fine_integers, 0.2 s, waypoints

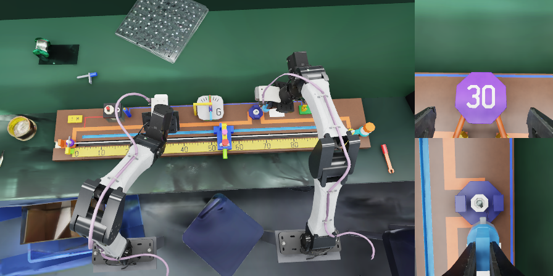R 468 -214 97, 3 39 -92, 100 -2 3, 9. L 454 165 98, 71 1 -71, 0 -100 -1, 69. Camera 81 24 1084, 27 -1 -96, -5 -100 0
46781,-21376,9710,-20278,-20013,-4396,939,45360,16486,9812,-28937,112,-12011,6854

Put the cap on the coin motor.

46717,-20895,8419,-20123,-19843,-4289,0,45351,16493,9821,-28946,116,-12003,6840
